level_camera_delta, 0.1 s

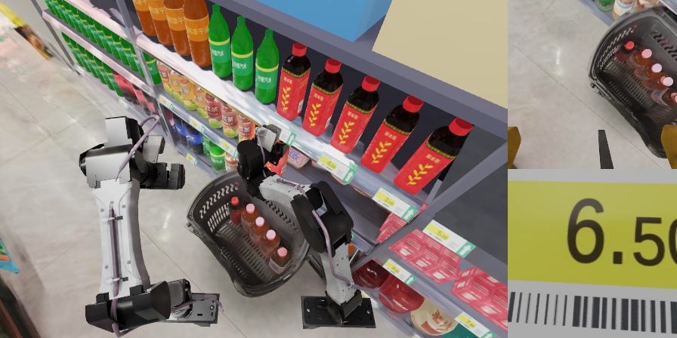R 95 686 586, 61 3 79, 79 -4 -61, 33. L -243 599 370, 0 90 44, 100 1 -1, 94. Camera 1405, 1 83 55, 100 -1 0

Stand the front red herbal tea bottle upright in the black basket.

R499498505501500502467
